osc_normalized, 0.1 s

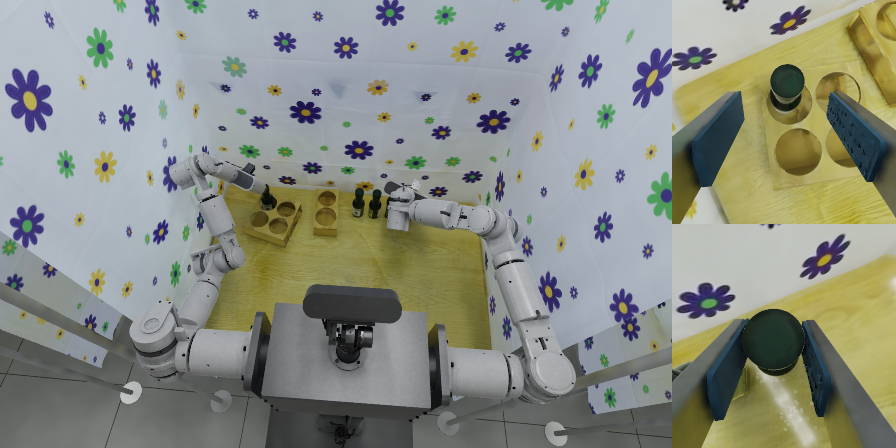R 650 -211 135, 56 -27 -79, -45 -89 -1, 32. L 613 342 195, 43 -20 -88, -43 -90 0, 55. Camera -172 13 1298, 51 3 -86, 7 -100 0

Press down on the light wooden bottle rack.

[0.002, 0.002, 0.004, 0.000, 0.000, 0.000, 0.65, 0.000, 0.000, 0.000, 0.000, 0.000, 0.000, -0.17]
